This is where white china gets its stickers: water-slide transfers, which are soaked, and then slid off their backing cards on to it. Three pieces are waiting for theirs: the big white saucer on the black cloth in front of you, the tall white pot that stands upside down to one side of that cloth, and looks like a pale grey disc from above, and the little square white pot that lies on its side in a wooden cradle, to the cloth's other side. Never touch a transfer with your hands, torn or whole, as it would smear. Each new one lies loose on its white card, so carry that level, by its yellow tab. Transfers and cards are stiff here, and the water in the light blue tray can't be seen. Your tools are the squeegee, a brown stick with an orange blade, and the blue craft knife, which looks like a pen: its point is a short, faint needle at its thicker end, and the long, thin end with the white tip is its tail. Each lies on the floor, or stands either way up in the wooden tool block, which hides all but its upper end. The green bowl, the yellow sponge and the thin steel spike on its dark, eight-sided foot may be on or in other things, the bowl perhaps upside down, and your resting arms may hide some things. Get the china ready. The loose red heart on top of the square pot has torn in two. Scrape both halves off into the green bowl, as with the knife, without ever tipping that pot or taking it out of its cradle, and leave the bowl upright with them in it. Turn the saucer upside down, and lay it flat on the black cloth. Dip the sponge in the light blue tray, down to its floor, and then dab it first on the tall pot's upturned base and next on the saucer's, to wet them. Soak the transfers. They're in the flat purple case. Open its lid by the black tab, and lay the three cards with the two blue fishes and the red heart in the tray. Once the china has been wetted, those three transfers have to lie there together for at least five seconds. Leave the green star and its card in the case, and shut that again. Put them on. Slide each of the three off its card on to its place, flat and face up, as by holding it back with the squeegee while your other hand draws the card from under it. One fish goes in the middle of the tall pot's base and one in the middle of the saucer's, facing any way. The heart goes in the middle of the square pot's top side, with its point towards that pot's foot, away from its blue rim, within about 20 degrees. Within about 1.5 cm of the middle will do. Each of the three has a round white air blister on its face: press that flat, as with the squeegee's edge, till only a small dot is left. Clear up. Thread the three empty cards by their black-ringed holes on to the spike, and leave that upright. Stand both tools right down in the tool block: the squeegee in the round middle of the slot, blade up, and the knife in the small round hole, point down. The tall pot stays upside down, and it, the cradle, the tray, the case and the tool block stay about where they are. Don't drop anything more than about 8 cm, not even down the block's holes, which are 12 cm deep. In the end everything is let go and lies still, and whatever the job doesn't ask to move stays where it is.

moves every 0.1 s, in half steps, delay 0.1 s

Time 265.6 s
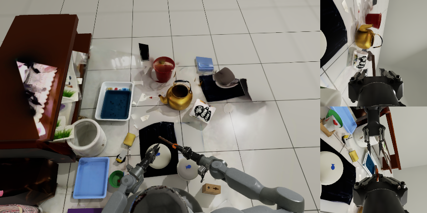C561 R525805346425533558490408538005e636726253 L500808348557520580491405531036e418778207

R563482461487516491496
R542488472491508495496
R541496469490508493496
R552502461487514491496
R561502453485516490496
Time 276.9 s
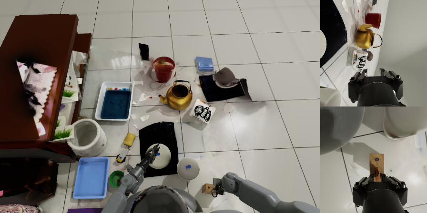C561 R595853287499600500514500599019e641714240 L500809348557521580491405531036e418778207

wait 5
R493500501501500503500
R487498502499500506500
R486498502501500507500
R493498505
R491498504500500504500
R484496505501500507500
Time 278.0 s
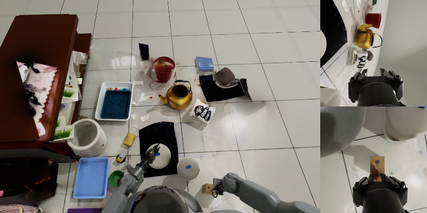C561 R591852286494600500514501599019e641713240 L500809348557521580491405531036e418778207

R486496509503502508500
R490496506502500505500
R491498504502500505500
R487500504502500505500
R489500503502500505500
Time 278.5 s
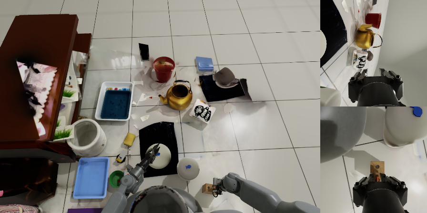C561 R588852287488599502515500599019e641713240 L500809348557521580491405531036e418778207

R486500506502500505500
R488500505500500504500
R488500505500500504500
R487500507502500505500
R485500508502500505500
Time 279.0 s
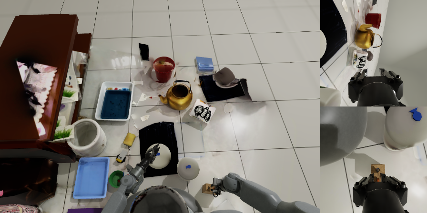C561 R585852288483599502514501599019e641713240 L500809348557521580491405531036e418778207

R488500505502502505500
R488504505
R491508504501500503500
R494508503
R496508503
